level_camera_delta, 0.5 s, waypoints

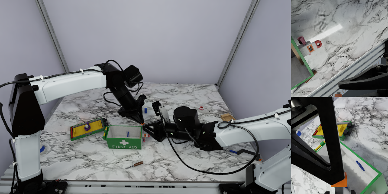R 10 483 374, -85 35 40, 52 46 71, 19. L -12 464 392, 50 84 -21, 80 -54 -24, 6. Camera 643, 1 65 76, 100 -1 0

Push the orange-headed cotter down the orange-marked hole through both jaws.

R546480479501501500501 L500500500500500500494
